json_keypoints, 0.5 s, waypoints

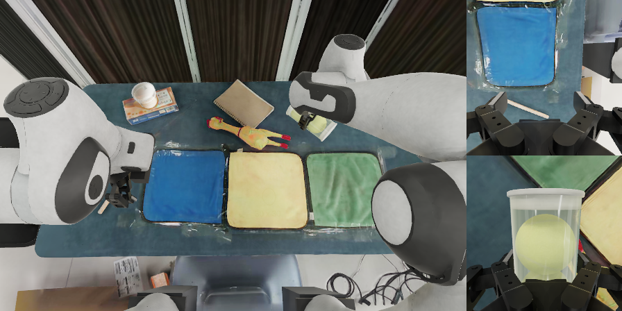R 610 -242 129, -2 0 -100, -71 70 2, 70. L 330 252 315, 2 2 -100, -100 2 -1, 85. Camera 144 13 877, 41 1 -91, 1 -100 -1
{"right": {"points": [612.3, -242.3, 248.8, 642.0, -273.3, 128.0, 577.7, -210.1, 129.7]}, "left": {"points": [328.2, 249.5, 434.8, 277.6, 253.5, 314.1, 382.5, 251.2, 315.6]}}

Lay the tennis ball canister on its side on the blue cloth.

{"right": {"points": [531.4, -63.9, 252.6, 548.2, -81.5, 132.4, 512.7, -45.8, 132.8]}}
